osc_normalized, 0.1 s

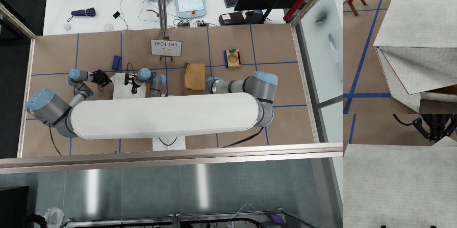R 380 262 155, 4 44 -90, 100 -8 0, 61. L 483 459 64, 7 -66 -75, -100 -1 -9, 0. Camera -189 -24 1645, 22 0 -98, -6 -100 -1

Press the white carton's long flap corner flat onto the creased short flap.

[0.000, 0.000, 0.000, 0.000, 0.000, 0.000, -0.37, -0.004, 0.019, 0.118, 0.038, 0.031, -0.026, 1.00]
